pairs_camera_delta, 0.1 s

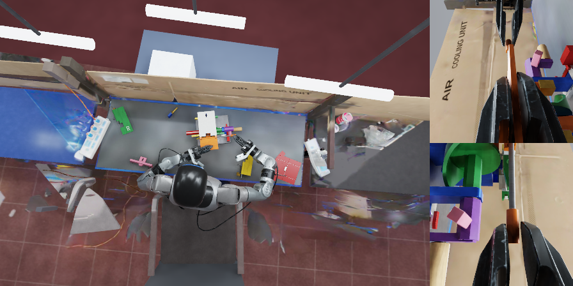R 99 -31 1168, -78 -62 8, 1 -13 -99, 10. L -19 20 1156, 93 -36 6, -1 15 99, 4. Camera 1270, 0 -15 -99

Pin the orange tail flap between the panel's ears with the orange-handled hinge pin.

R: position x=-7 y=+1 z=-1 rotation rx=-0.1 ry=-0.4 rz=-0.3 grip=-10 | L: position x=+0 y=+0 z=+0 grip=-4
